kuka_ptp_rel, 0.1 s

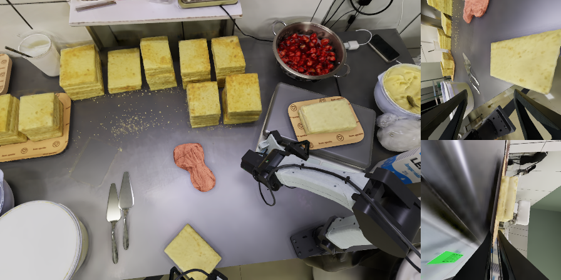R joints 31 98 51 -63 75 16, 280 -363 130, 42 -87 -24, 18 -18 97, 11. L joints -106 103 66 -82 -41 -53, 46 102 97, 74 16 -66, -57 -36 -73, 77. Camera 142 4 798, 34 -13 -93, -31 -95 1

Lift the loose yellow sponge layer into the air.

R: PTP_REL {A1 0.01, A2 -0.19, A3 -0.03, A4 0.02, A5 0.01, A6 -0.10}
R: GRIP(13.0)
L: PTP_REL {A1 -4.05, A2 2.25, A3 -1.47, A4 -0.81, A5 -3.17, A6 -1.83}
L: GRIP(71.6)
